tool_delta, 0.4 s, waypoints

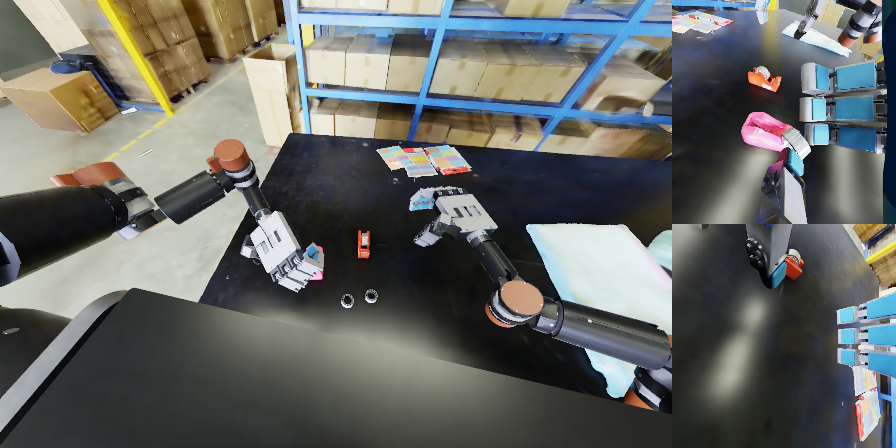R 255 529 399, -16 98 9, -40 2 -92, 99, tips -100 -46 146, -136 -163 144, -109 -182 141, -80 -198 138. L -105 566 293, 47 81 35, 78 -19 -60, 7, tips -99 71 132, -87 96 122, -54 97 105, -27 110 95. Base. Head 12 52. Camera 650, -1 78 62, 100 1 0

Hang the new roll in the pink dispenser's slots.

R500500500500500500502t500500500i500501500m501501500r500500500 L532500520519497460499t500500500i500500500m500500499r500500499 B500500500
